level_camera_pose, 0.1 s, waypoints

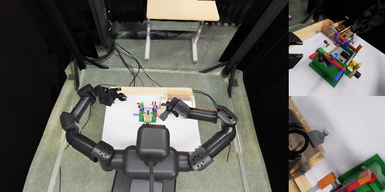R 229 1184 506, 13 95 30, -75 -10 65, 44. L -141 1127 565, 81 59 2, -47 67 -57, 15. Camera 1337, 1 89 46, 100 -1 0
R557796376513595530425490565044 L465782391581559502453567443015

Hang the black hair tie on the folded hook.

R557801370514591539417490554042 L465782391581559502452567443015
